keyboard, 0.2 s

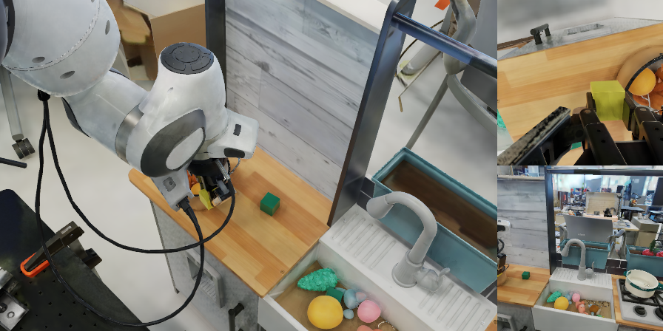R -69 808 525, 3 100 3, -58 -1 82, 28. Camera 1078, 0 81 59, 100 0 0

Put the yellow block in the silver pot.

> d1 r1 w17 e8 l1 x28
